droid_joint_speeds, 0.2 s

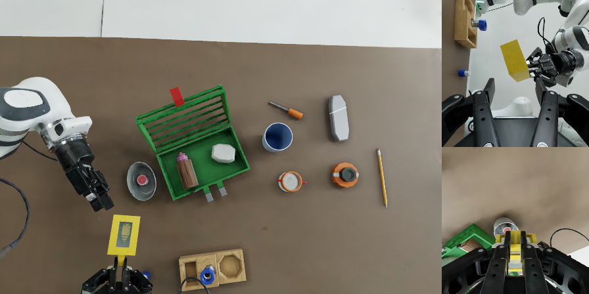R joints 28 7 40 -113 -34 138 -79, 290 201 218, 42 25 -87, 11 94 32, 15. L joints 7 36 -10 -91 -41 49 53, 412 254 197, -84 -55 0, 0 0 100, 60. Camera 449 0 875, 16 -2 -99, 2 -100 2

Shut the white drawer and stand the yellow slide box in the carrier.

[-0.10, -0.36, -0.07, -0.49, 0.78, 0.64, -0.04, 1.00, 0.00, 0.00, 0.00, 0.00, 0.00, 0.00, 0.00, 0.31]
